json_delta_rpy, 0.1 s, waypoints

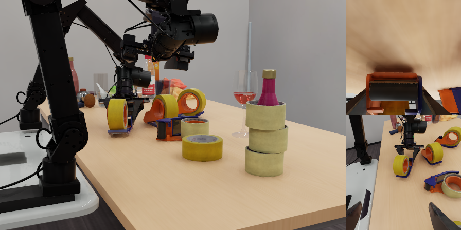R 243 -147 239, 3 92 -40, 97 -11 -19, 87. L 285 200 28, -21 -51 -84, 90 -43 4, 60. Camera -103 -1048 288, 41 89 -18, 91 -42 0

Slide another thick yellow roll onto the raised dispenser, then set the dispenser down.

{"right": {"position": {"x": -0.1, "y": 0.0, "z": -0.1}, "rotation": {"roll": -0.2, "pitch": 0.1, "yaw": 0.2}, "grip": 1.00}, "left": {"position": {"x": -16.8, "y": 0.2, "z": -5.5}, "rotation": {"roll": 0.1, "pitch": 3.6, "yaw": -1.2}, "grip": 0.22}}
